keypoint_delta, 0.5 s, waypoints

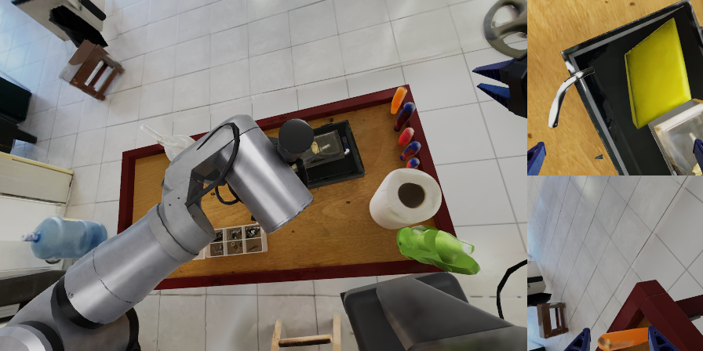R 292 539 324, -31 57 76, 44 80 -41, 39. L -151 516 140, -28 93 23, 21 -17 96, 95. Camera 703, -28 92 27, 96 29 0

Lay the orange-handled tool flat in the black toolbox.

R500500501532506508468495489 L441490463518510494478490494
